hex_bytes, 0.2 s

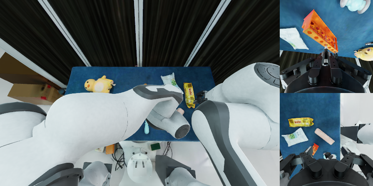R 259 515 125, 0 100 1, -8 1 -100, 85. L 99 687 260, -19 70 68, -96 0 -27, 11. Camera 829, 0 92 40, 100 0 0

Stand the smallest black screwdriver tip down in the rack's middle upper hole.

8008008008008008000018267FF831800800800FE9
